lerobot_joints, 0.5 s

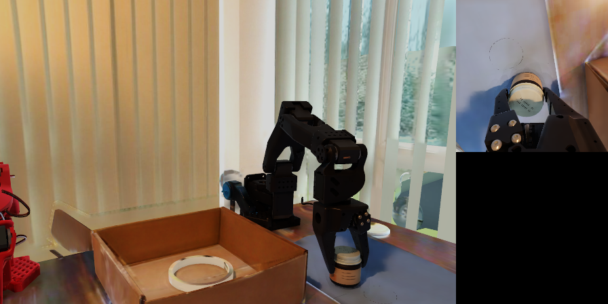R joints 14 26 -11 74 94, 233 -51 31, 1 0 -100, -22 -98 0, 41. Camera 587 -427 265, -87 47 -16, 48 88 1
{"j1.pos": 13.7, "j2.pos": 25.9, "j3.pos": -10.5, "j4.pos": 73.8, "j5.pos": 93.7, "grip.pos": 36}

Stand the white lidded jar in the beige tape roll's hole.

{"j1.pos": 19.6, "j2.pos": 18.0, "j3.pos": -20.9, "j4.pos": 93.1, "j5.pos": 89.8, "grip.pos": 0}
